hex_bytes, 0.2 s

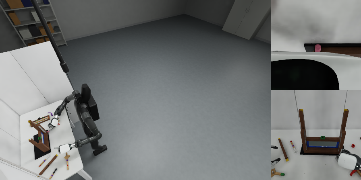R -1152 1639 866, -60 71 -36, 51 0 -86, 25, tips -59 130 173, -54 177 166, -41 122 106, -58 127 97, -85 124 93. L -878 1522 580, -88 44 17, -45 -68 -58, 51, tips -5 116 188, -5 188 182, 5 124 115, 24 130 113, 45 130 116. Camera 1692, 0 72 70, 100 0 0

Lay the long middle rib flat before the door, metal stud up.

7FB7FF7ED800800800AB780080080080080080080080080080080080080080080080080080080080080079F800800800800800800800800800800800800800800800
